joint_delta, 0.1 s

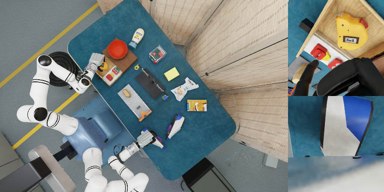R joints 29 -98 -5 -113 -47 102 -98, 301 -298 77, 8 -37 -92, 97 25 -1, 90, tips -32 50 140, -35 154 137, -30 80 72, -46 83 66, -64 89 60. L joints -44 -78 -38 -112 -24 91 63, 367 338 107, 11 -43 -90, 71 66 -23, 67, tips 36 61 138, 39 142 136, 32 81 71, 49 85 65, 65 90 57. Camera 438 -59 1235, 2 3 -100, 78 -63 -1

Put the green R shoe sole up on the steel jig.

R496490496526499489512506t500500500i500499500 L487524462480448499515508t500500500i500499500
